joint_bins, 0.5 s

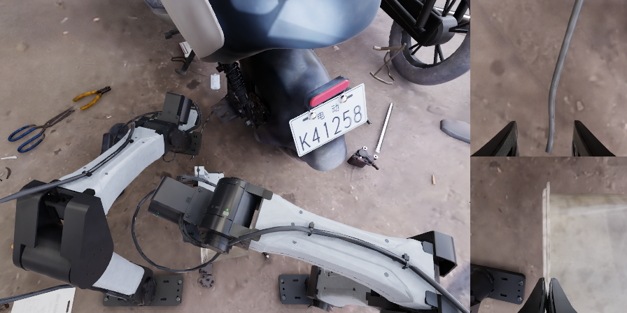R joints 70 86 85 -73 8 63, 130 56 202, 23 21 -95, 12 -97 -19, 5. L joints -15 96 70 -36 -3 -4, 396 131 115, 47 -8 -88, -18 -98 -1, 39. Camera 1 -1 710, 51 -1 -86, -1 -100 1

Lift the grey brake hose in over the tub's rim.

129 127 127 127 129 128 0 128 128 128 128 128 128 103
